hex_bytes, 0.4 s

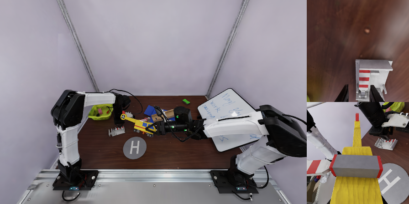R -24 453 342, -96 26 11, 27 71 65, 44. L -251 607 490, -12 99 -3, 34 2 -94, 29. Camera 651, 0 63 78, 100 1 0

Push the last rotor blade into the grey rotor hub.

800800800800800800FFF7F97FE7F980F7FF800AE3
